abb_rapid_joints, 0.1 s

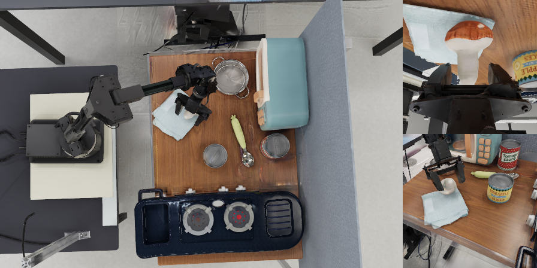R joints 23 31 5 -21 87 150, 290 64 62, -31 -53 -79, 87 -50 -1, 50. Camera 327 -73 1194, 0 7 -100, 100 0 0
MoveAbsJ [23.0,30.5,4.9,-21.4,86.6,150.2], vmax, fine, tool0;
g_MoveTo 49.9;

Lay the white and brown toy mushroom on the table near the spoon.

MoveAbsJ [24.5,34.2,1.7,-22.9,89.5,151.5], vmax, fine, tool0;
g_MoveTo 50.9;
